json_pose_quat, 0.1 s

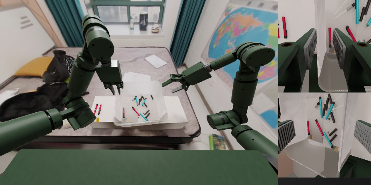R 508 -171 334, 13 64 -76, 5 -77 -64, 83. L 477 134 336, 17 2 -99, 6 -100 -1, 25. Base. Head 0 50. Camera 116 1 756, 65 0 -76, 0 -100 0
{"right": {"position": [0.508, -0.171, 0.334], "rotation": [0.341, -0.938, 0.001, -0.071], "gripper": 0.083}, "left": {"position": [0.477, 0.134, 0.336], "rotation": [0.010, -0.996, -0.031, -0.084], "gripper": 0.025}, "base": [0.000, 0.000, 0.000], "head": [0.000, 0.872]}

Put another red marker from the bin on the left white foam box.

{"right": {"position": [0.508, -0.171, 0.333], "gripper": 0.085}, "left": {"position": [0.474, 0.111, 0.266], "rotation": [0.043, -0.997, -0.038, -0.045], "gripper": 0.026}, "base": [0.000, 0.000, -0.001], "head": [0.000, 0.870]}
